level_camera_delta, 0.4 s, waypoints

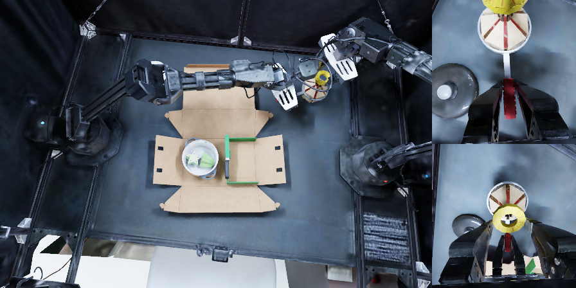R 355 769 461, 3 100 -1, 33 -2 -94, 50. L 261 838 428, 53 83 17, 32 -1 -95, 18. Camera 897, 1 96 29, 100 -1 0

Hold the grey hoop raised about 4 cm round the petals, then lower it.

R500500500500500500459 L505469501502500494482
